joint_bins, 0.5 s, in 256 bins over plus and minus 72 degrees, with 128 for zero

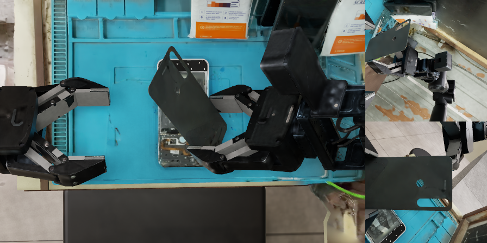R joints -84 -66 114 -135 -94 24 0, 255 -45 119, 0 77 -64, 78 -40 -48, 70. L joints -24 75 -68 -125 77 -3 -42, 256 71 178, 0 -100 0, -83 0 56, 82. Camera 269 14 714, -1 -5 -100, -1 -100 5

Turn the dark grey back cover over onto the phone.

159 128 125 144 186 70 158 152 139 122 136 132 92 104 134 197
